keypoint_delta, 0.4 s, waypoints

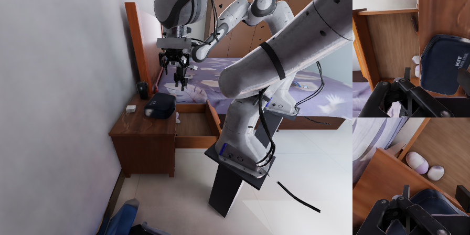R 27 391 996, -8 100 1, 57 6 -82, 75. L -9 196 696, 1 99 16, -100 0 8, 76. Camera 484, 0 55 83, 100 0 0

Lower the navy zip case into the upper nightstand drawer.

R423476526478504436535496518 L397629511503501492492503475
